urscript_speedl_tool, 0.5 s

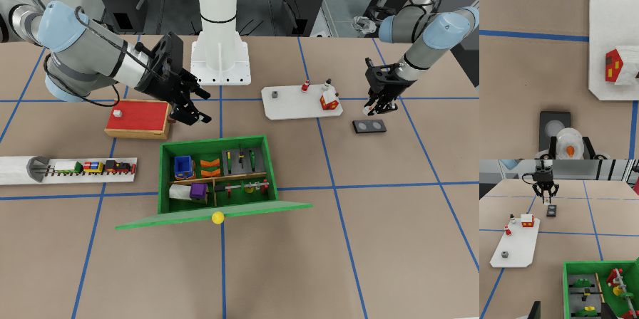R -61 447 351, 71 70 5, 9 -1 -100, 74. L 515 609 496, 0 100 0, -11 0 99, 34. Camera 707, 4 91 42, 100 -5 0

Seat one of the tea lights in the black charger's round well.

speedl(in_tool([0.042, -0.018, 0.023, -0.01, 0.32, 0.01]), a=5) # right
rq_move(41) # right
speedl(in_tool([-0.024, -0.012, 0.021, 0.00, 0.00, 0.00]), a=5) # left
rq_move(255) # left
